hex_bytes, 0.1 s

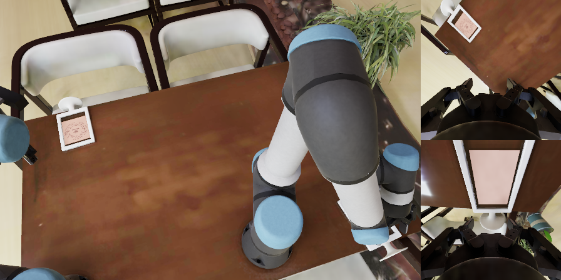R 523 921 253, 19 87 -45, 93 -1 37, 85. L -473 672 388, 1 100 -2, 90 -2 -43, 85. Camera 976, 0 84 54, 100 0 0

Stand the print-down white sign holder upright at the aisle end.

8067FF7FE800800800005800800800800800800000
